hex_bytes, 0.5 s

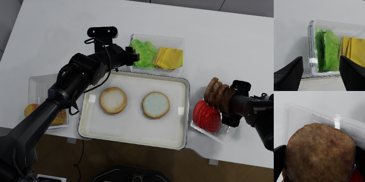R 316 709 190, 8 93 37, -25 38 -89, 93. L -41 611 326, 34 74 58, 94 -30 -17, 51. Camera 755, 0 95 31, 100 0 0

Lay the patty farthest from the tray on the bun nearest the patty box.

84372D5647F68027FF1CE7FB7FE7FF8008008007BE
